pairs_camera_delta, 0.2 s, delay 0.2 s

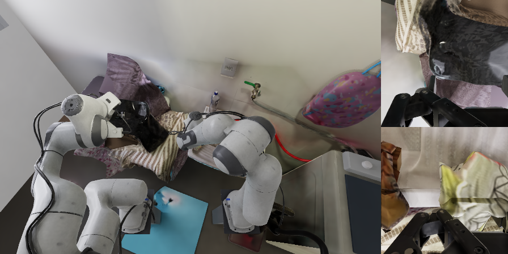R 12 113 1188, -4 51 86, -35 80 -49, 59. L -360 -48 862, 0 6 100, -100 0 0, 87. Camera 1106, 3 -51 -86

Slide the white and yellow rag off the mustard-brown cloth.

R: position x=+2 y=-2 z=+3 rotation rx=-0.3 ry=+1.0 rz=-0.2 grip=-40 | L: grip=+1
